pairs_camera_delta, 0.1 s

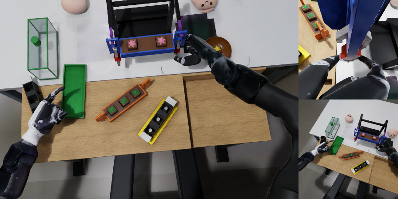R 86 -154 948, -73 16 67, -7 -98 17, 33, tips -4 92 169, -4 144 185, -15 93 120, -33 96 122, -55 97 120. L -257 10 868, 88 -31 -35, -12 -88 46, 76, tips -2 94 161, -3 191 161, 8 104 106, 27 105 107, 46 109 109. Camera 1014, 0 -23 -97

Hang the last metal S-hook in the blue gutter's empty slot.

R: position x=+1 y=+2 z=+4 rotation rx=+0.2 ry=+0.4 rz=-0.1 grip=-33 thumb thumb_x=+0 thumb_y=+0 thumb_z=+0 middle middle_x=+0 middle_y=+0 middle_z=+0 | L: position x=+0 y=+0 z=+0 grip=+6 thumb thumb_x=+0 thumb_y=+0 thumb_z=+0 index index_x=+0 index_y=+0 index_z=+0
